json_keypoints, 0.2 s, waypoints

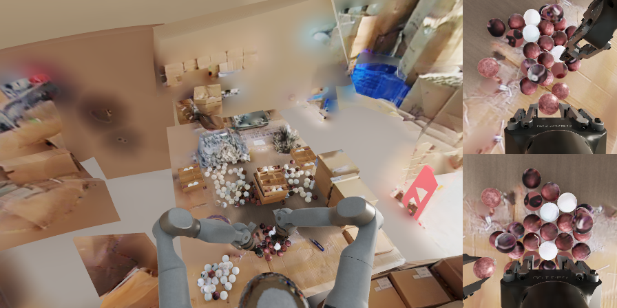R 443 -201 60, 0 1 -100, 21 -98 -1, 41. L 399 -94 62, 0 -39 -92, -71 -65 27, 36. Camera -51 68 1310, 70 -4 -71, -8 -100 -2
{"right": {"points": [443.1, -202.6, 180.4, 436.7, -171.1, 60.8, 449.5, -230.9, 60.0]}, "left": {"points": [398.6, -46.8, 171.9, 379.2, -112.3, 69.3, 419.1, -75.7, 53.9]}}

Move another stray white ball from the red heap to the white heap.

{"right": {"points": [445.4, -205.0, 178.7, 439.2, -174.0, 59.0, 452.0, -233.5, 58.4]}, "left": {"points": [399.5, -49.4, 168.4, 383.3, -111.9, 64.8, 415.6, -82.9, 52.1]}}
